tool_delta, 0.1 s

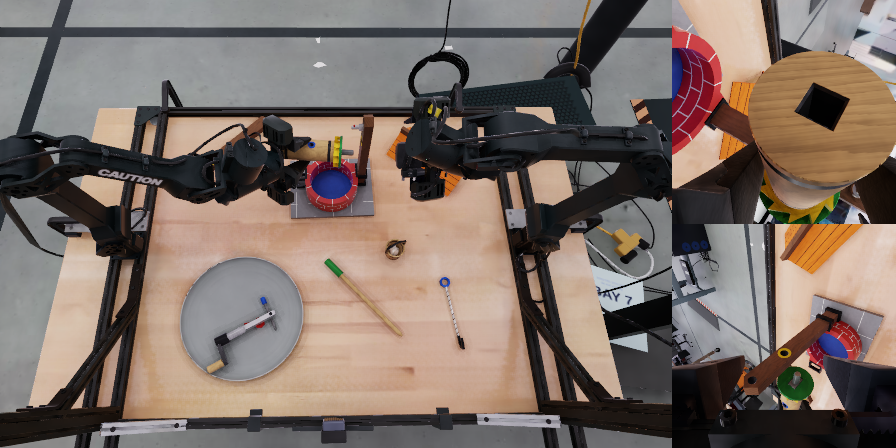R 151 686 429, -37 72 59, 4 65 -76, 79. L -49 749 452, 70 37 62, 4 -88 48, 44. Camera 933, 2 93 36, 100 -2 0

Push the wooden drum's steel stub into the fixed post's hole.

R500500500500500500501 L502501501500501500456
